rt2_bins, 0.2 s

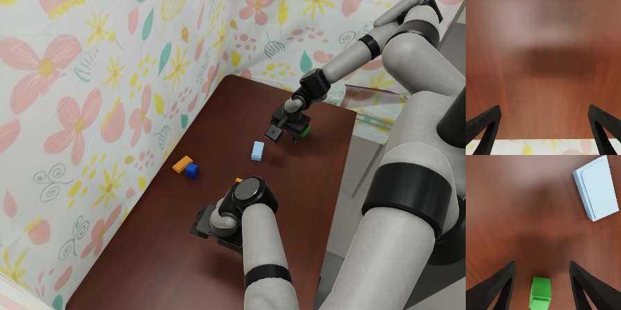R 295 -249 75, -1 2 -100, 97 -25 -1, 55. L 302 189 170, -1 1 -100, -100 -2 1, 89. Camera 155 460 930, 25 -53 -81, -91 -43 0

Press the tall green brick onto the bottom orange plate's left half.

0 120 107 131 129 128 119 95 128 128 128 128 128 128 2
